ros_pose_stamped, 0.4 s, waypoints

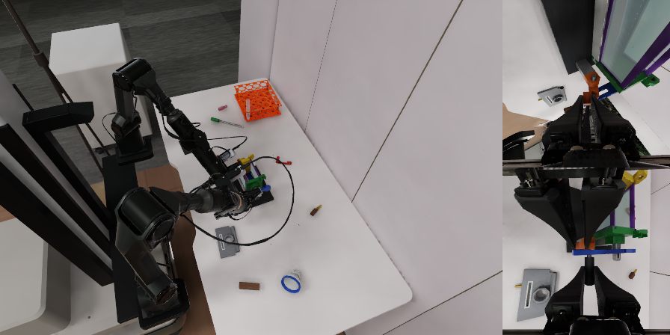R 302 -121 98, 39 34 -85, 91 1 42, 15. L 285 -64 100, 37 -57 -74, 90 1 44, 13. Camera 134 -627 959, 22 58 -78, 93 -36 0
right_pose: {position: {x: 0.3017, y: -0.1213, z: 0.0977}, orientation: {x: 0.652, y: 0.708, z: 0.268, w: 0.027}}
right_gripper: {position: 0.0151}
left_pose: {position: {x: 0.2851, y: -0.0641, z: 0.1001}, orientation: {x: 0.703, y: 0.612, z: -0.053, w: 0.359}}
left_gripper: {position: 0.0127}

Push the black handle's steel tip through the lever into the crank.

right_pose: {position: {x: 0.3022, y: -0.1123, z: 0.0993}, orientation: {x: 0.654, y: 0.706, z: 0.270, w: 0.027}}
right_gripper: {position: 0.0000}
left_pose: {position: {x: 0.2851, y: -0.0644, z: 0.1001}, orientation: {x: 0.703, y: 0.611, z: -0.052, w: 0.359}}
left_gripper: {position: 0.0000}
